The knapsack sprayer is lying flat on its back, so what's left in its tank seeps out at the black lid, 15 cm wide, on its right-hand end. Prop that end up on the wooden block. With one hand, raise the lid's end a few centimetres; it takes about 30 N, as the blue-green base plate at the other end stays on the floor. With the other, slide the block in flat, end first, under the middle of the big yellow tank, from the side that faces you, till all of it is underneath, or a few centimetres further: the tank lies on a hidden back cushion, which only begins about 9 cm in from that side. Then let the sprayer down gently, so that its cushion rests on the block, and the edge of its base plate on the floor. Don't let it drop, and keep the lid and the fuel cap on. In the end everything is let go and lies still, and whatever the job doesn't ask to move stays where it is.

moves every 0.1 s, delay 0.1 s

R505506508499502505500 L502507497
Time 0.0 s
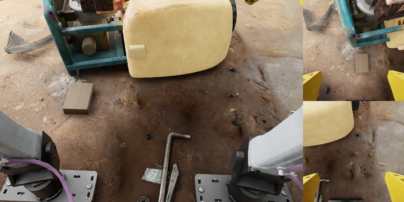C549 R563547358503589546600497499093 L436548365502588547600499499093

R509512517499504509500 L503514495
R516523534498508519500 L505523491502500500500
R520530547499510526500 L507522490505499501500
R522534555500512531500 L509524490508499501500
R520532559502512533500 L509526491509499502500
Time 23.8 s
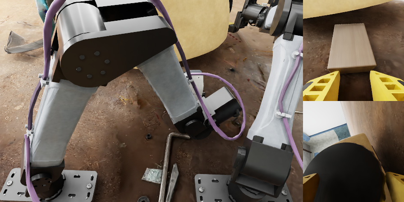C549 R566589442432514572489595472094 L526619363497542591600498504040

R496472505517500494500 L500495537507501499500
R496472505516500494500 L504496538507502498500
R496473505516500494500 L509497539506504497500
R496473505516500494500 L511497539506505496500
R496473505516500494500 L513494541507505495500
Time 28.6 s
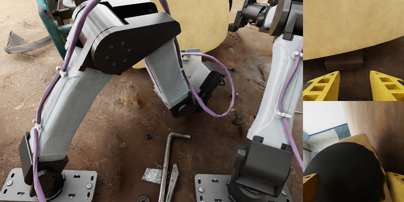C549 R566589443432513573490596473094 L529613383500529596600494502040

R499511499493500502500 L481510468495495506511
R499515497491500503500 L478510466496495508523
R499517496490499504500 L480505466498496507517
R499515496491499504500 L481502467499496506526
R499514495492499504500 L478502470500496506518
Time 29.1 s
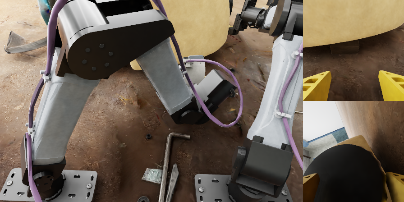C549 R567592443435519573488593465094 L528612372500533594600494502070

R501519495491500504500 L478503475500495506518
R503523495490501504500 L479504479501496507509
R505528495488502504500 L481505485501496507505
R506531495487503504500 L481506490501496507500
R507534495487503503500 L483506493501496507500
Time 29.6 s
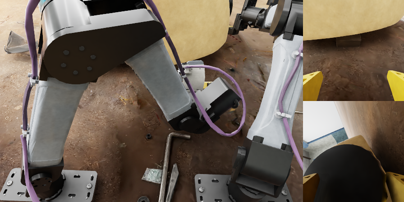C549 R567592442435520574487592464094 L527610365500534594600493503092

R508536495487504503500 L483505494502496507500
R509538494486504503500 L484504494502497507500
R510541494485505503500 L485504495502497507500
R511544494484505503500 L488503495501498506500
R511544494485505504500 L493501497501499504500
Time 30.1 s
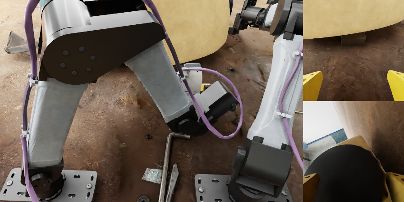C549 R567592442436521574487592463094 L524611364497534594600497505092

R511544494485505504500 L496501498
R511544494485505504500 L498500499
R511544494485505504500
R511545494485505504500
R511544494485505504500
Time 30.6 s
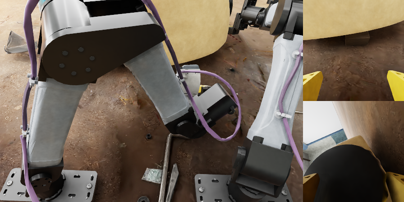C549 R567592442436521574487592462094 L522612363495533594600499506092

R511544494485505504500
R510543494486505504500
R510542494486505504500
R509542494486504503500
R509541494487504503500
R506540494488504502500
R506539495488503502500
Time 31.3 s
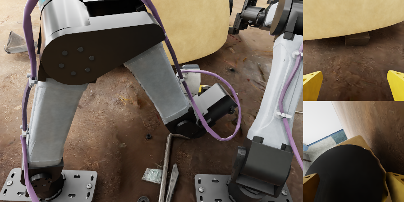C549 R567593442436522574486591461094 L522612363495533594600499506092

R505539495489503501500
R505538495489503501500
R506535496491503500500
R505532497493503500500
R504529499494503499500
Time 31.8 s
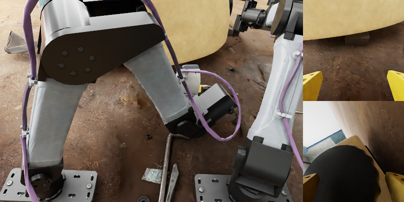C549 R567595441435524573484588456094 L522612363495533594600499506092

R502524499495503499500
R501516499497502499500
R500507499
hold
hold
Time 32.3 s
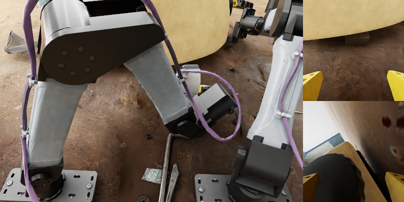C549 R568602441438528573483586452094 L522612363495533594600500506092

hold
R499498500
R499498501
R499498501
R504495500
R509493498
R520488496
R529483494
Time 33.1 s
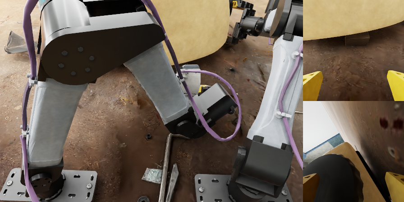C549 R569602440438529573483586452094 L522612363495533594600499506092

R534475489
R533466486502497501500
R528460480502496501500
R524453476503495501500
R517448478504495501500
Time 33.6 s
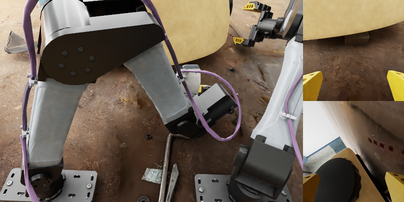C549 R583603435441531574481584449094 L522612363495533594600499506092

R513441482506495500500
R505443490508495499500
R499449495508495499500
R496455498507495499500
R496459499506496500500
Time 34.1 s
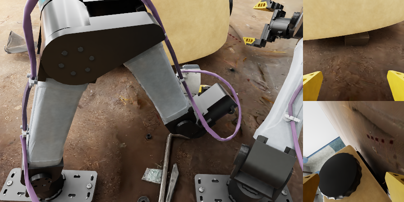C549 R589599430440532573481583448094 L522612363495533594600499506092

R496458499507496500500
R497458500507496500500
R497461500507497499500
R499470500505498499500
R499487499
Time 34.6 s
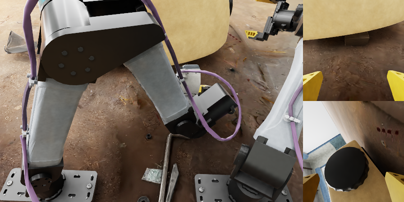C549 R588590430438528573482586452094 L522612363495533594600499506092

R500502499
R500511499
R501511500
R501510500
R501510500
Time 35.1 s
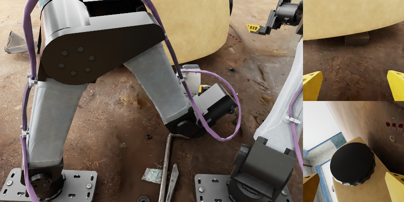C549 R588586430437527573483587453094 L522612363495533594600499506092

R501509500
R501509500
R501509500
R501509500
R501509500
R501509500
R501508500
R501507500
R501505500
R501503500
hold
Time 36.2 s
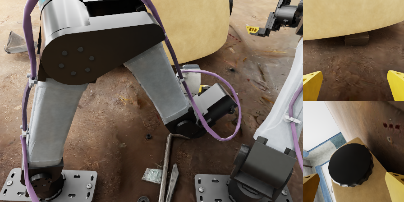C549 R588587430437527573483586453094 L522612363495533594600499506092

hold
hold
hold
hold
hold
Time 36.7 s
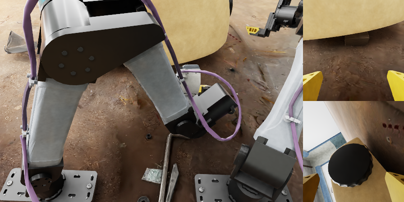C549 R588588430437527573482586452094 L522612363495533594600499506092

hold
hold
hold
hold
hold
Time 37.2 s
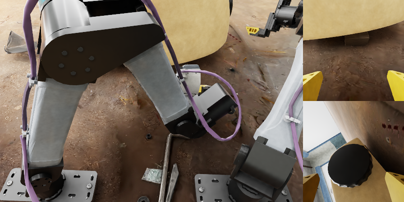C549 R588588430437528573482586452094 L522612363495533594600499506092

hold
hold
hold
hold
hold
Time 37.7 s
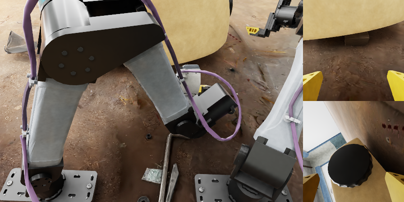C549 R588588430437528573482586452094 L522612363495533594600499506092

done
